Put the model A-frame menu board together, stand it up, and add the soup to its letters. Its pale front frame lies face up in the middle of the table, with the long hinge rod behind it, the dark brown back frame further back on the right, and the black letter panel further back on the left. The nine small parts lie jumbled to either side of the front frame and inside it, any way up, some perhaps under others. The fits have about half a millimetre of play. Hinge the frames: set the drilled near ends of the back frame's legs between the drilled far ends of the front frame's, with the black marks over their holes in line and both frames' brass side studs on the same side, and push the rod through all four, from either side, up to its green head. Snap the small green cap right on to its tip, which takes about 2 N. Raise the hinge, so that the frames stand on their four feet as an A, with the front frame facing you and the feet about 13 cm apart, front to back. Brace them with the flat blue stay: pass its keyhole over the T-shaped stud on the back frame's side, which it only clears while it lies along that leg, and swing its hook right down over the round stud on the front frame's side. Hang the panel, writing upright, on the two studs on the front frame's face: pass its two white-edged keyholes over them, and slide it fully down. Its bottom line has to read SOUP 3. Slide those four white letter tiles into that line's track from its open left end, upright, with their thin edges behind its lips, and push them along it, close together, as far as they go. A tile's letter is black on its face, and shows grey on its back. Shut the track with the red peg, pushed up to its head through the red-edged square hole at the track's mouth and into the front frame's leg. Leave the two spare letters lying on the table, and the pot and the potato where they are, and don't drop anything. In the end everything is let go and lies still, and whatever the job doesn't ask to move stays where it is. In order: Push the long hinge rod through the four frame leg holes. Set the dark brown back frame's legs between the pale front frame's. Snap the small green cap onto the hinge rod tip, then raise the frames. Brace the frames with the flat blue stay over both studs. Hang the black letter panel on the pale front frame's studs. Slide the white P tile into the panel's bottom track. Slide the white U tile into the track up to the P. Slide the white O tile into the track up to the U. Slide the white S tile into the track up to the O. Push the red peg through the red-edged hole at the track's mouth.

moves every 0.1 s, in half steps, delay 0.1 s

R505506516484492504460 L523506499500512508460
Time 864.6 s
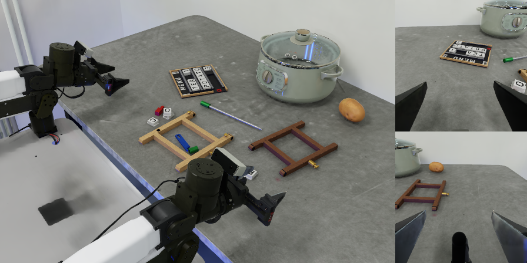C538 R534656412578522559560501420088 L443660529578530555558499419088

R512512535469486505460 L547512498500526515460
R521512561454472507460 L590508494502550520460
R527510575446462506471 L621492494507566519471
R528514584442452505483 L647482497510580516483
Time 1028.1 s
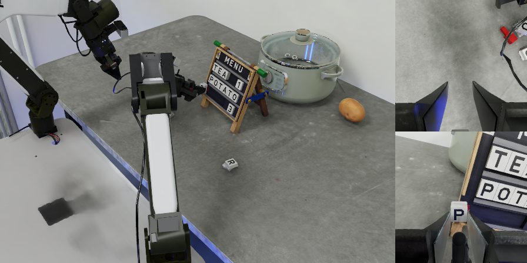C538 R502670524579536550558481421021 L439663529530594514543500410031

R499484510508500500490
R500484508508500500490
R498484508508500500490
R498486506
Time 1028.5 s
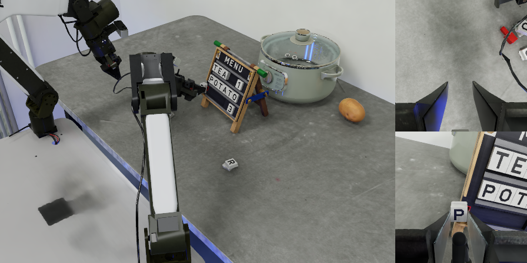C538 R502670524579535550558481421021 L439663529530594514543500410031

R498486506
R499488504
R499490504
R499490502
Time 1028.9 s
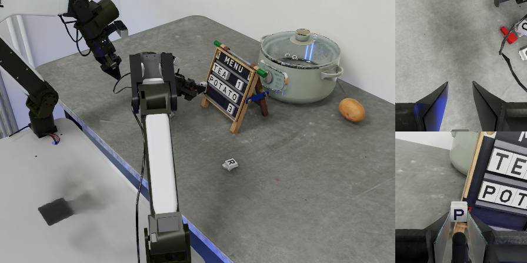C538 R502669525579535551559483421021 L439663529530594514543500410031

R499492502
R500494500
R500496500
hold
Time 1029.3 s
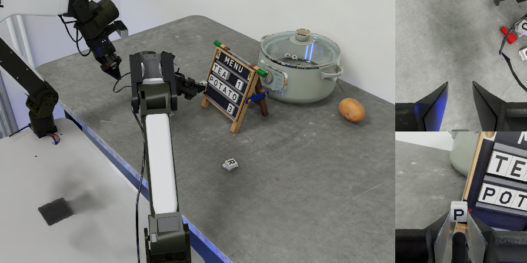C538 R502668525579534551559484421021 L439663529530594514543500410031

hold
hold
R503498499500500500509
R503498499
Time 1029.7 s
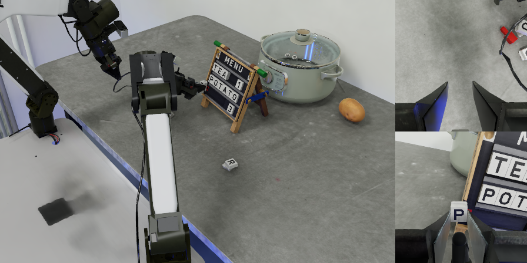C538 R502668525579534551559484421021 L439663529530594514543500410031

R505500497500502500500
R506502495
R508502496
R508502496
R508502496
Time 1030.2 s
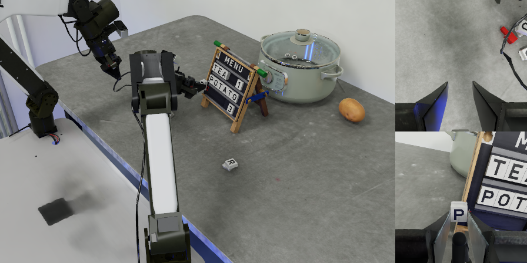C538 R502668525579534551559484421021 L439663529530594514543500410031

R505502497
R508502494
R510502488
R510504488
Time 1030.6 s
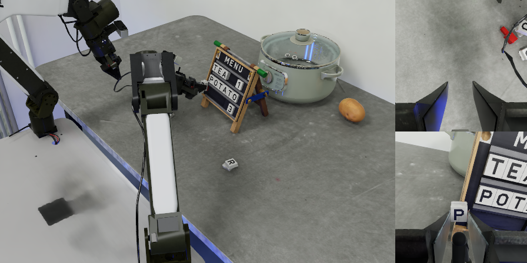C538 R503668524579534551558484420021 L439663529530594514543500410031

R507506492
R504508493505502504500
R504508493510504507500
R505504491515508511500
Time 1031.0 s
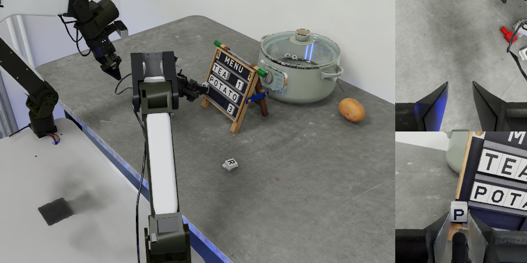C538 R504669523579534551558486420021 L439663529530594514543500410031

R507502492517510512500
R509502490514508510500
R509500490512506508500
R506500494509504505500
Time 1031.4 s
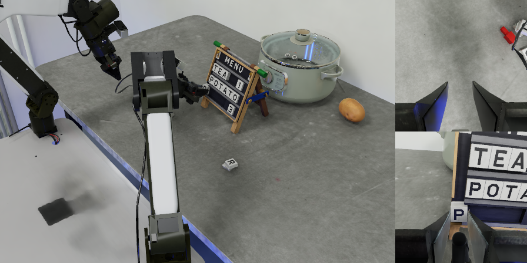C538 R504669521579535551555496417021 L439663529530594514543500410031

R505500497507504504500
R505500497
R505500497
R503500499
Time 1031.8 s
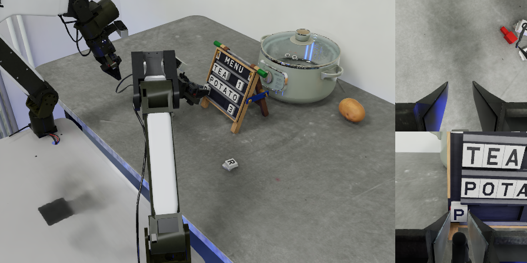C538 R504669521579534551554500416021 L439663529530594514543500410031

R503500499
R503500499
hold
hold
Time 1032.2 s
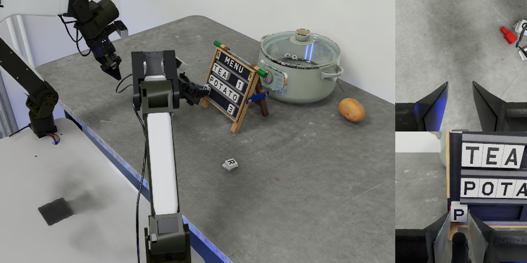C538 R504669521579535551554500416021 L439663529530594514543500410031

R503500499500500500514
hold
R500500500500500500496
R500502500500500500490
